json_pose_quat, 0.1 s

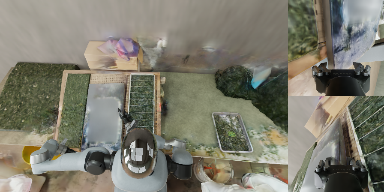R 501 212 154, 85 49 -19, 23 -67 -70, 49. L 102 479 -4, -12 -77 -63, -23 -59 77, 86. Camera -128 -16 1388, 54 2 -84, 5 -100 1
{"right": {"position": [0.501, 0.212, 0.154], "rotation": [0.389, -0.764, 0.109, -0.503], "gripper": 0.049}, "left": {"position": [0.102, 0.479, -0.004], "rotation": [0.432, 0.892, -0.132, -0.005], "gripper": 0.086}}

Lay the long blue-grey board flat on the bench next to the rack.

{"right": {"position": [0.501, 0.211, 0.154], "rotation": [0.390, -0.763, 0.109, -0.504], "gripper": 0.013}, "left": {"position": [0.103, 0.478, -0.005], "rotation": [0.437, 0.890, -0.133, -0.004], "gripper": 0.045}}
